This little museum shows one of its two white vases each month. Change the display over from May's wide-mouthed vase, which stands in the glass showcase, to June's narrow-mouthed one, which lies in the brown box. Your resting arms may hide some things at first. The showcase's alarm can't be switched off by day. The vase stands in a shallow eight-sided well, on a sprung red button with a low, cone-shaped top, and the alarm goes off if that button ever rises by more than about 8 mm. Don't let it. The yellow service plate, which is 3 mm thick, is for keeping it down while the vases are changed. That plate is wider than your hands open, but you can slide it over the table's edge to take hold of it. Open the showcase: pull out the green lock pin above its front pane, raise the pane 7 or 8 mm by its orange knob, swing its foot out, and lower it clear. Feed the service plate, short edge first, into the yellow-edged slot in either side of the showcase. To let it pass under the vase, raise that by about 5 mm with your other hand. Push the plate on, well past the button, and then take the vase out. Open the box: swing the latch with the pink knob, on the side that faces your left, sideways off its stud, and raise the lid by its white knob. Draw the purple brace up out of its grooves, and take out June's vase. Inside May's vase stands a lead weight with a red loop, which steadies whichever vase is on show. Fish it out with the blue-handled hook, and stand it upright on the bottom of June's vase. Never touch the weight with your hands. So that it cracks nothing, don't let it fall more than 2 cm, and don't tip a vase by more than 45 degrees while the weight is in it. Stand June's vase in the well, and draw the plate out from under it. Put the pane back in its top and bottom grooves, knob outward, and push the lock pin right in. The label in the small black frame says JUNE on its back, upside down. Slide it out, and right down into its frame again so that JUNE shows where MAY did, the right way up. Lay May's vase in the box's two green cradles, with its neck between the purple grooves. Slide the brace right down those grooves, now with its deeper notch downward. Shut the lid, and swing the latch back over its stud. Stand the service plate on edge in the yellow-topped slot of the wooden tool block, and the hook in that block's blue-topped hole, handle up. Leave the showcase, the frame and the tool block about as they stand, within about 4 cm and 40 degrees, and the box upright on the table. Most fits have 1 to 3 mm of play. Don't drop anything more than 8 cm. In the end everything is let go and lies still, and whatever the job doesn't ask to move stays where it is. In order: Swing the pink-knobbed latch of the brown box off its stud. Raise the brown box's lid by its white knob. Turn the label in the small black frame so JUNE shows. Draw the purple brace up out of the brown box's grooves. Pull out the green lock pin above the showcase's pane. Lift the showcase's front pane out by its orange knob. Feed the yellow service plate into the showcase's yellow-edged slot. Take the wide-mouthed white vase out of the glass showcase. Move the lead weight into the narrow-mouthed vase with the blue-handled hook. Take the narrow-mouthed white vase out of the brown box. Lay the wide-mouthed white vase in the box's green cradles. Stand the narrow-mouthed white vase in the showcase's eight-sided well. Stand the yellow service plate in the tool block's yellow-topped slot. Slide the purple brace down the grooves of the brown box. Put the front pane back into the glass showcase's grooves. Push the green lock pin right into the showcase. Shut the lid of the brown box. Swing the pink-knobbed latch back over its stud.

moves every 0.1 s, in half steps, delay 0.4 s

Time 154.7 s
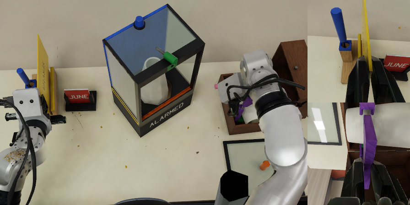C563 R572687349537593509484497599008e556642300 L439689351489541590599502512003e428681272

R500504500 L500506500
R502508500 L500512500502500500498
R502510500 L500510500
R502512498 L502508500
R502510498 L504504500
R502506498 L504504498
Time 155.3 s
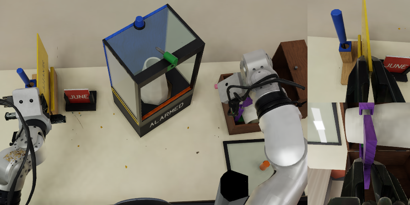C563 R572687350537592510484496599008e556642300 L439689352489541591599501512003e428681272

R500506498 L504512498
R500506500 L504520498
R498508502 L504524500
R498506502 L504524500
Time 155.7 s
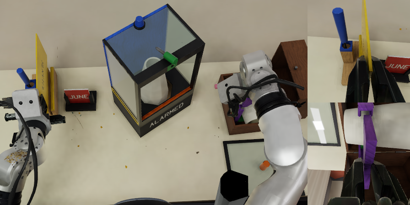C563 R572688350537592510483496599008e556642300 L438689352488540591599501512003e428682271

R498504504 L502518500
R496506502 L500510500
R496508500e494490500 L500506500
R496510500e496490500 L502506500
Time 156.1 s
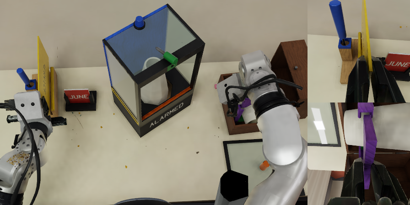C563 R572689350537592509484497599008e555643301 L439692351489540591599501512003e428683270

R498510500 L502504500
R498512500502500504493 L502504498
R500510500500500508493
R502512500499500512493
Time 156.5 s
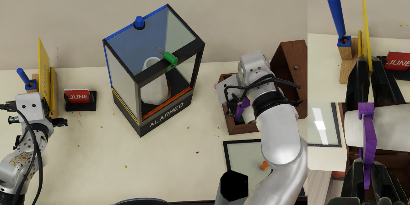C563 R572690350537592509484497599008e555642301 L439693352489540591599501512003e429683270

R504510502499500512493
R502506502500500508493
hold
hold
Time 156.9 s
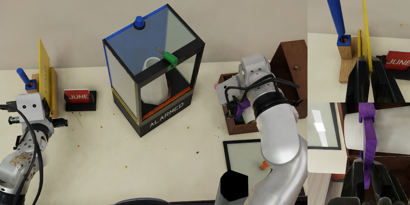C563 R572691349536593509484497599008e555642301 L439694352489540591599501512003e429683270

hold
hold
R500508500 L500508500
R500518500 L500516500
